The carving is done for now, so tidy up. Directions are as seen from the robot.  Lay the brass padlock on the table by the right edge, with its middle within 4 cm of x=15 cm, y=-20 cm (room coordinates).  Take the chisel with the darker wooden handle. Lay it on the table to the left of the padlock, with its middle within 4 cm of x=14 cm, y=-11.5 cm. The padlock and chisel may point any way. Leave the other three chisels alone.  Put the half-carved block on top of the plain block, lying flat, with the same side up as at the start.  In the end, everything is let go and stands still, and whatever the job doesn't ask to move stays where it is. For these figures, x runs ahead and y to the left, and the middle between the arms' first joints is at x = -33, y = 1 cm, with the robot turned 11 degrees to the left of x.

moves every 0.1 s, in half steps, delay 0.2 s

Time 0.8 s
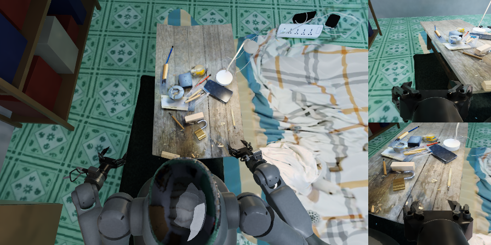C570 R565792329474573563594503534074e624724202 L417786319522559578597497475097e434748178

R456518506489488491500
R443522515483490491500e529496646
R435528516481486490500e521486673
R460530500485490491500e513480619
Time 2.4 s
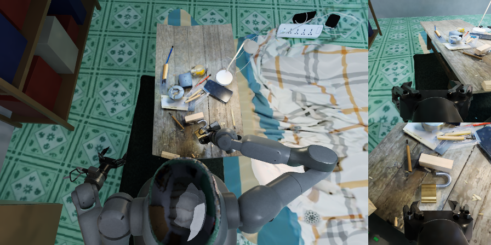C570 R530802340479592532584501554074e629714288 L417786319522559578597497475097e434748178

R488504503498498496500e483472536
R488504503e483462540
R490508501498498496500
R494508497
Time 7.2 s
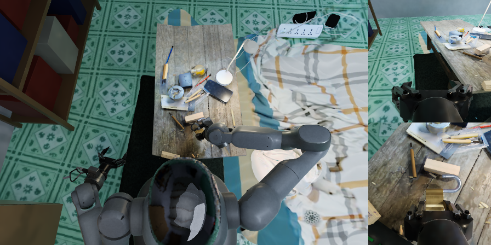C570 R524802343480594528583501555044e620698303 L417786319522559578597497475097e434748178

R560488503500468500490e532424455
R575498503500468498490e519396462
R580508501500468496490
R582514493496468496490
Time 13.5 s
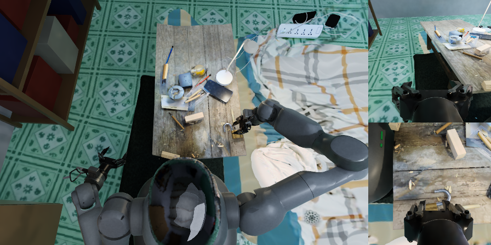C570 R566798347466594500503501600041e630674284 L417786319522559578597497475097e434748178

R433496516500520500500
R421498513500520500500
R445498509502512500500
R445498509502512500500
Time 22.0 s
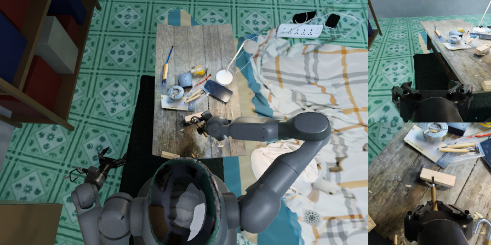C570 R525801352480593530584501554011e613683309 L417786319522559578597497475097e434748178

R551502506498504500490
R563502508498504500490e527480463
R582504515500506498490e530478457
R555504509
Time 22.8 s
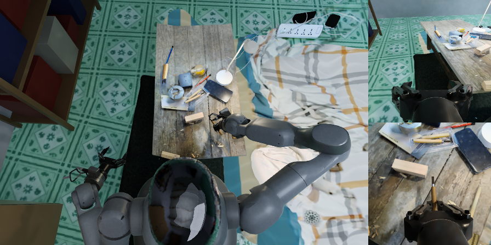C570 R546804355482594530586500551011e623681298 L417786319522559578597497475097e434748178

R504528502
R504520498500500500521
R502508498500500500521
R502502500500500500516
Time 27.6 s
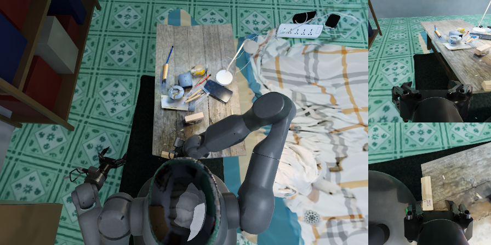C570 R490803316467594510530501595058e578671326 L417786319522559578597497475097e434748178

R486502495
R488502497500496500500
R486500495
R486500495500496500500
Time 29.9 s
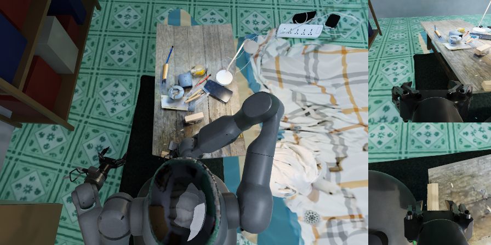C570 R482808314465593508523500597058e572677330 L417786319522559578597497475097e434748178

R496506500498500500460
R498500502500500500460
R498498502500500500464
R498500500500500500472
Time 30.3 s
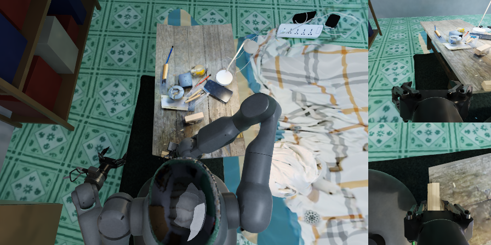C570 R482812314465594508523500597033e572682330 L417786319522559578597497475097e434748178

R498500500500500500472
R500500498500500500472
R500480498
R500462498
R496442500
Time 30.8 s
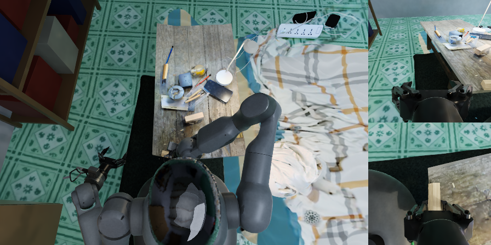C570 R482811314466594508523500597030e572681330 L417786319522559578597497475097e434748178

R498434498
R496458498
R498486498
R502500496
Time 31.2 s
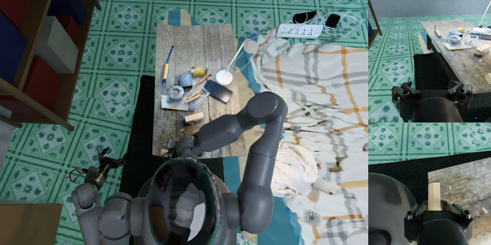C570 R482802314466594508523500597030e574674328 L417786319522559578597497475097e434748178

hold
hold
hold
hold
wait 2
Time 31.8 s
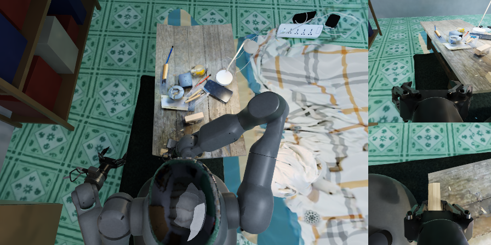C570 R482800314465593508523500597030e575673328 L417786319522559578597497475097e434748178

R507482509500498500490
R512466519500494500490
R522466544502490500490
R529474560502488500490e522442472
R536482569502490500490e512438473
R538490571502488500490
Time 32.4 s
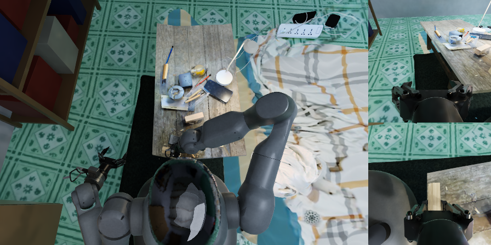C570 R485795318465594504516501599030e580667325 L417786319522559578597497475097e434748178

R542498571500486500490
R541498573502488500490e505474486
R539498575502488500490e497474488
R540500571502486498490
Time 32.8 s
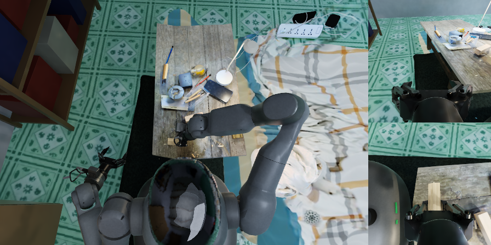C570 R492793330464593500505502600030e583659320 L417786319522559578597497475097e434748178

R541502573502488500490
R539500573502486500490
R541500573502486500490
R538500571502488500490
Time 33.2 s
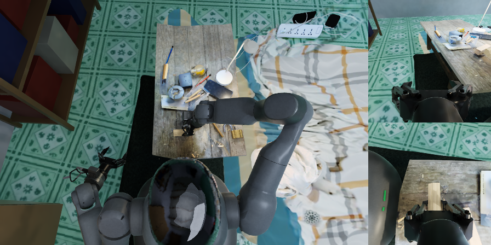C570 R500793343465594496493502600030e583657319 L417786319522559578597497475097e434748178

R538508569502488500490
R538512571502486500490e509534513
R536514565502486498490e511538513
R518504545502494502490
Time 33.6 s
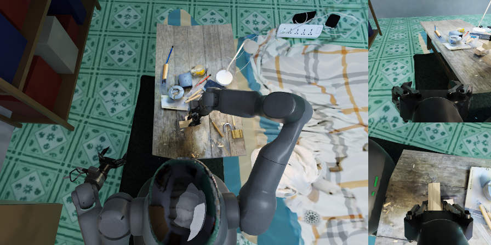C570 R508794356466594492482502598030e583658320 L417786319522559578597497475097e434748178

R509512531502496502490
R508524523
R510526523500496500490
R510520519
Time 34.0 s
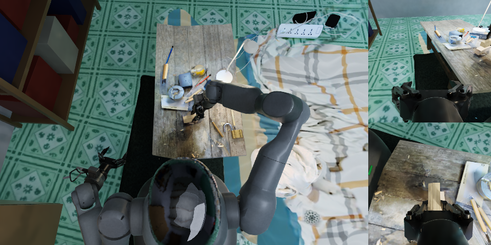C570 R512797364466594491477501597030e584664322 L417786319522559578597497475097e434748178

R508516517502496500490
R505514512
R503512510
R505510510500496500490e504518504
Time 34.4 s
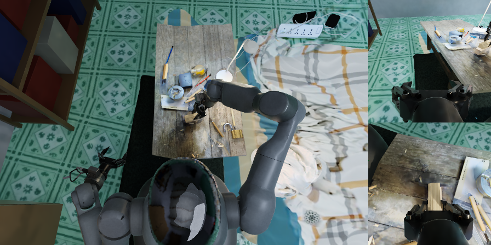C570 R514801367466594490474501597030e583668324 L417786319522559578597497475097e434748178

R505510508e504518504
R499508508
R497508506
R496506504
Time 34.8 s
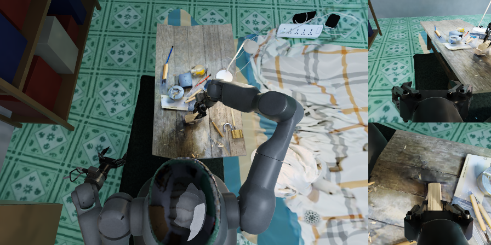C570 R515803368467594489473501596030e583670325 L417786319522559578597497475097e434748178

R496502502
R496500502
R496500502
R496500502
R496500502
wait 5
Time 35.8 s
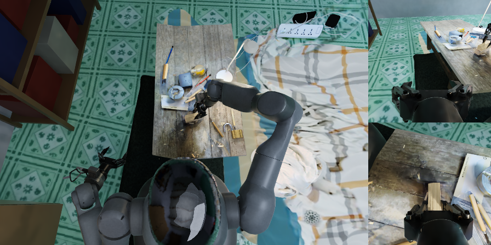C570 R515804369467594490473501596030e583671325 L417786319522559578597497475097e434748178

R500500500500500500520
R500500500500500500520
R500500500500500500517
R500500500500500500506
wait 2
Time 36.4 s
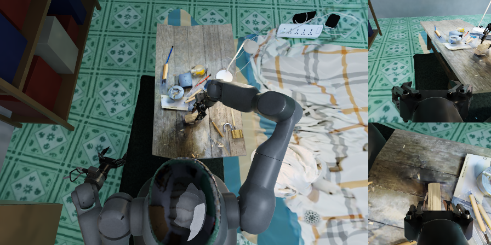C570 R515804369467594490472501596048e583671325 L417786319522559578597497475097e434748178

hold
R500476500
R502454500
R515424507
R527408506
R531418511e543470468
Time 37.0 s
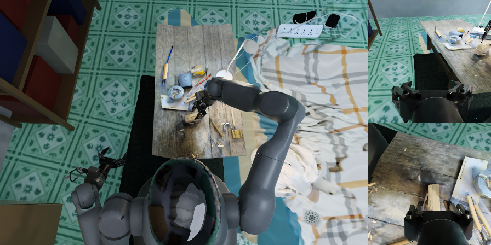C570 R515798369467594489472501596048e584668323 L417786319522559578597497475097e434748178

R531438509e542484474
R516468503
R504488504
hold
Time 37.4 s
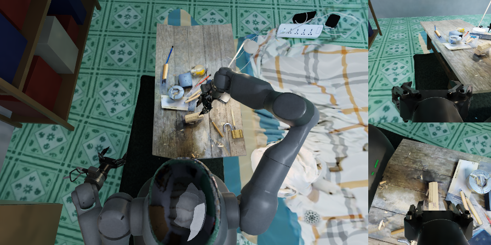C570 R521783370467594490472501596048e591662318 L417786319522559578597497475097e434748178

hold
hold
hold
hold
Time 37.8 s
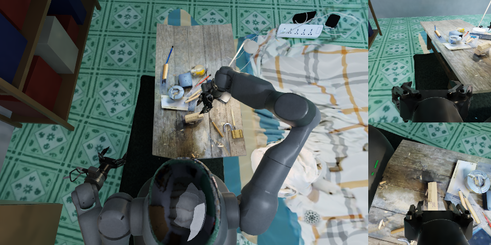C570 R521783371466594490472500596048e591661317 L417786319522559578597497475097e434748178

hold
hold
hold
hold
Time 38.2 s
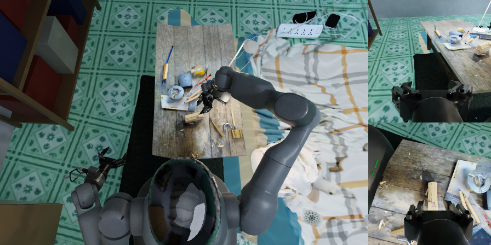C570 R521783371467594490472501596048e591661317 L417786319522559578597497475097e434748178

hold
hold
hold
hold
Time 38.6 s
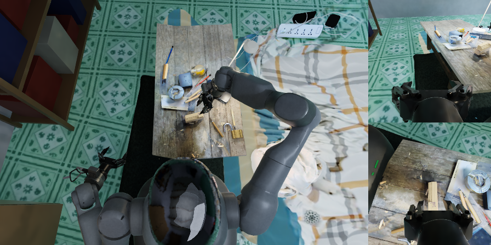C570 R521783370467594490472501596048e591661317 L417786319522559578597497475097e434748178

done
